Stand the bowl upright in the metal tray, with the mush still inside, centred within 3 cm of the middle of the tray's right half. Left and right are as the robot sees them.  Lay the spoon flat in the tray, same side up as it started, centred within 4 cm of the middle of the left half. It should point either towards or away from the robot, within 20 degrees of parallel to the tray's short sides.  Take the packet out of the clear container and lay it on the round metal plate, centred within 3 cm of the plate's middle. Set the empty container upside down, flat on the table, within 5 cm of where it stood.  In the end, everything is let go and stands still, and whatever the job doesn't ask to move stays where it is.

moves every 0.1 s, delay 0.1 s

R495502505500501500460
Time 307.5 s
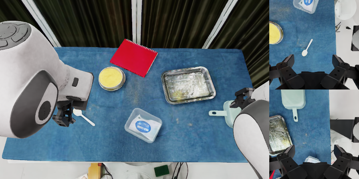C567 R581630279502600499492500400085e569547161 L459632291500600498487498401085e445546174

R490505509499502500460
R475512523498506501460
R461519535496509502460
R447528549495512503466
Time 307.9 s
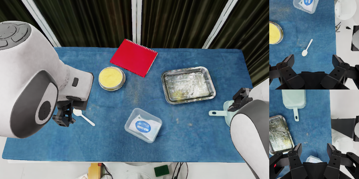C567 R579630281502600501489501401050e569546163 L459632291500600498487498401085e445546174

R440534558493513504478
R436537563492514504491
R436538565491515505500
R435538566491516505500
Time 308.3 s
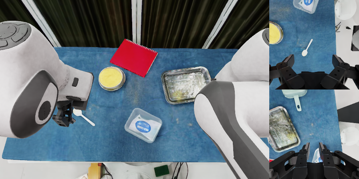C567 R561639297500600497476497403022e569540184 L459632291500600498487498401085e445546174

R435537566491516505500
R435536566492516505500
R434536565492516506500
R434536565493516506500
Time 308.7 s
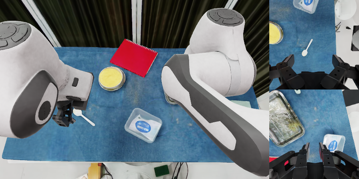C567 R545646312497600492463492407022e568539207 L459632291500600498487498401085e445546174

R434536564493516506500
R434536564493516505500
R434536564493515505500
R434536565493515504500
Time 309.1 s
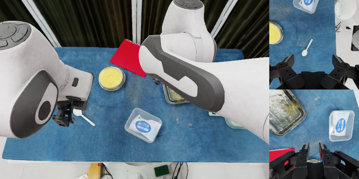C567 R525656330490599488448484416022e566548233 L459632291500600498487498401085e445546174

R435537564492515503500
R436538563492515503500
R438538563492515502500
R442541560493514502500
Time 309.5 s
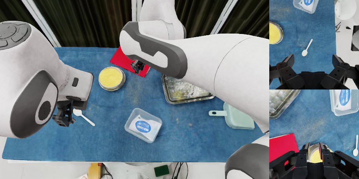C567 R505665347483597485437477425022e560562252 L459632291500600498487498401085e445546174

R446542556493513501500
R458545542494509500500
R468546529496507499500
R481539517497504499500
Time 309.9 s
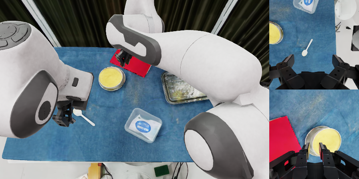C567 R491676359479596482431472434022e554579265 L459632291500600498487498401085e445546174

R491530508498502498500
R497516505
R500507504
R501502503
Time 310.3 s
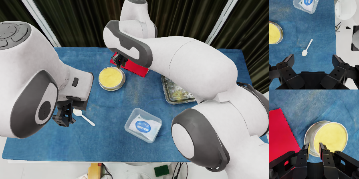C567 R488683360478596481430471435022e551587268 L459632291500600498487498401085e445546174

R501502502
R502504501
R502505500
R501505501
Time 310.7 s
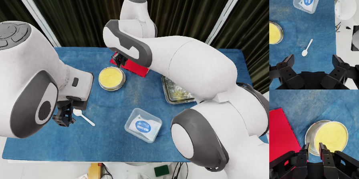C567 R488683361479596481429472435022e551587268 L459632291500600498487498401085e445546174

R500504501
R500502501
hold
hold
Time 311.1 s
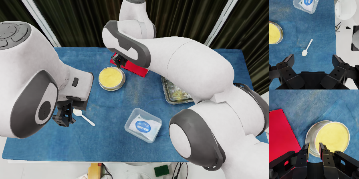C567 R488684361480596481429472435022e550588269 L459632291500600498487498401085e445546174

hold
R498505498
R496512497
R493522495
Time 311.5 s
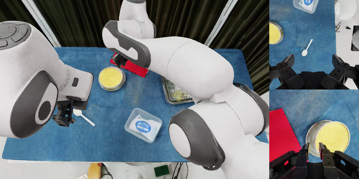C567 R488684361480596481429472435022e550589269 L459632291500600498487498401085e445546174

R491529494
R491528496
R493523498
R496514500
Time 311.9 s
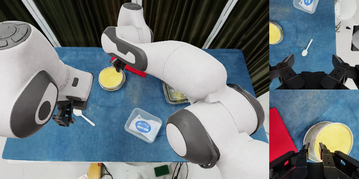C567 R486691359480596479429472435022e549591270 L459632291500600498487498401085e445546174

R498506502
R500501503
R500499503
R499499503
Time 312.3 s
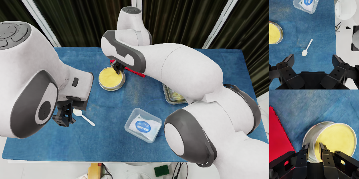C567 R486694358481596479429471435022e549593270 L459632291500600498487498401085e445546174

R499499503
hold
hold
hold
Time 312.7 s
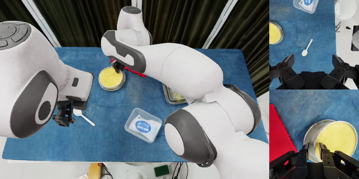C567 R486694360480596481429472435022e549593270 L459632291500600498487498401085e445546174

R501500497
R501500497
R501499497
R501498498
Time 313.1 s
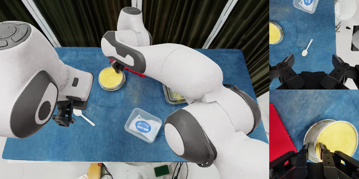C567 R485694360480596481429472435022e549593270 L459632291500600498487498401085e445546174

R501497498
R501497499
R501497499500500500478
R501498499500500500478
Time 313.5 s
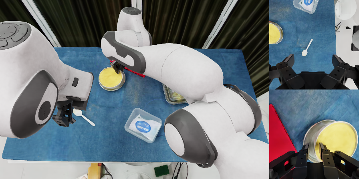C567 R485694359480596481429472435022e549592270 L459632291500600498487498401085e445546174

R501500499500500500478
R501501500500501500492
R501501500500501500495
R501501500500500500495
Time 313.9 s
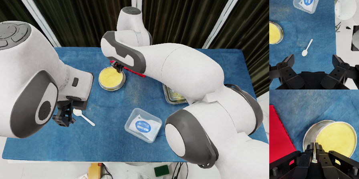C567 R486693359480596481429473435005e549591270 L459632291500600498487498401085e445546174

R501501500500500500495
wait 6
R500494500
R500487500
R500475500
R499462500
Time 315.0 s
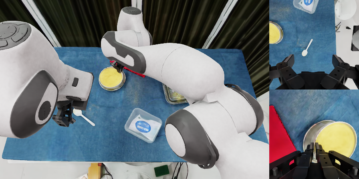C567 R486693359480596482428473435005e549590269 L459632291500600498487498401085e445546174

R497459499
R496459497
R496469496
R496479495
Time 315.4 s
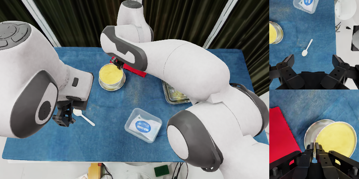C567 R487686360481597483429474435005e549588268 L459632291500600498487498401085e445546174

R496486495
R496490496
R495489497
R495488498
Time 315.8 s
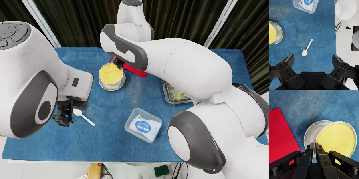C567 R487685360481597483429474435005e549586268 L459632291500600498487498401085e445546174

R494488498
R494489499
R494493500
R495497500
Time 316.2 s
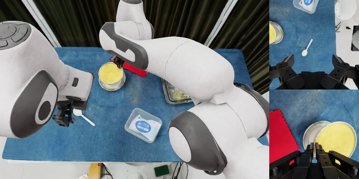C567 R487681359481597482429474435005e549585267 L459632291500600498487498401085e445546174

R496501500
R498503501
R499503501
R499503501
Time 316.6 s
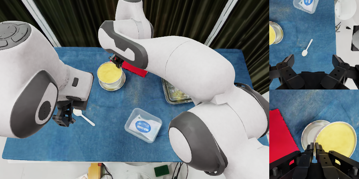C567 R486681359481596482429473435005e549585267 L459632291500600498487498401085e445546174

R500503502
R500503502
R500503502
R499503502
R499502502
R498500502
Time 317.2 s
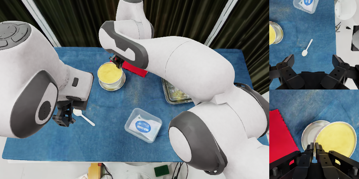C567 R486682359480596481428473436005e550586267 L459632291500600498487498401085e445546174

R498499501
R499499501
hold
hold
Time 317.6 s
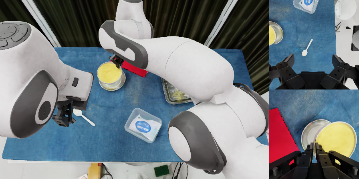C567 R486682359480596481429473436005e550586268 L459632291500600498487498401085e445546174

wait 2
R507500499500498500495
R513498499500496500495
R531496499500491500495
R547494498499486500495
R564493497499482500495
